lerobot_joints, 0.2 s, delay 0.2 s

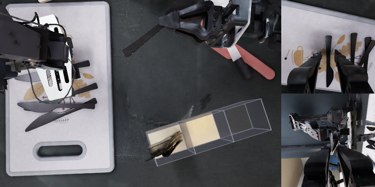R joints -1 -8 61 7 -52 87, 30 -50 221, 13 99 0, -1 0 -100, 6. L joints -2 8 33 2 49 166, -7 130 33, 1 -1 -100, -97 -23 0, 26. Camera -116 -2 709, 7 -2 -100, 0 -100 2
{"right_j1.pos": -1.5, "right_j2.pos": -8.4, "right_j3.pos": 60.8, "right_j4.pos": 6.9, "right_j5.pos": -52.1, "right_j6.pos": 87.3, "right_grip.pos": 10, "left_j1.pos": -2.4, "left_j2.pos": 7.8, "left_j3.pos": 32.7, "left_j4.pos": 1.5, "left_j5.pos": 49.1, "left_j6.pos": 165.7, "left_grip.pos": 40}

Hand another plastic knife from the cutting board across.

{"right_j1.pos": -1.5, "right_j2.pos": -8.4, "right_j3.pos": 60.8, "right_j4.pos": 6.9, "right_j5.pos": -52.1, "right_j6.pos": 87.3, "right_grip.pos": 0, "left_j1.pos": -2.4, "left_j2.pos": 9.3, "left_j3.pos": 33.2, "left_j4.pos": 1.5, "left_j5.pos": 47.2, "left_j6.pos": 165.5, "left_grip.pos": 37}
